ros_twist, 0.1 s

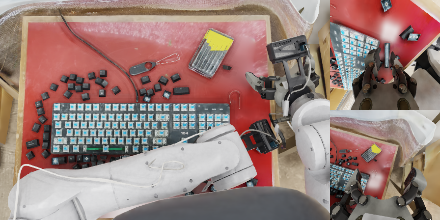R 452 -246 172, 78 11 -61, 15 -99 2, 121. L 267 -128 49, 4 -14 -99, -95 -30 0, 24. Camera 190 18 1005, 22 -2 -97, -11 -99 0

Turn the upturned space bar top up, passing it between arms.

right_twist: {linear: {x: 0.000, y: 0.000, z: 0.000}, angular: {x: 0.00, y: 0.00, z: 0.00}}
right_gripper: {position: 0.121}
left_twist: {linear: {x: -0.011, y: -0.026, z: -0.057}, angular: {x: 0.28, y: 0.13, z: -0.03}}
left_gripper: {position: 0.023}
